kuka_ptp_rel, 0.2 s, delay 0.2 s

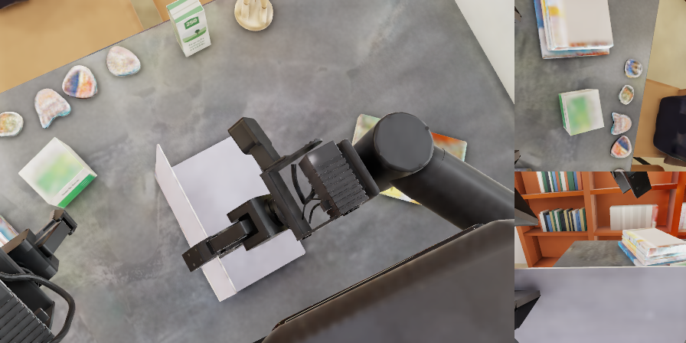R joints 0 -18 30 -106 -113 61 -35, 225 106 186, -7 90 -43, 3 -43 -90, 65. L joints 23 62 4 -135 111 36 71, 342 315 215, 49 11 -87, 22 -98 -1, 107. Camera 178 47 919, 17 -8 -98, -42 -91 0

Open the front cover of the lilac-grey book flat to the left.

R: PTP_REL {A1 -1.33, A2 0.81, A3 3.17, A4 1.51, A5 1.99, A6 -2.82, A7 2.03}
R: GRIP(65.5)
L: GRIP(106.5)
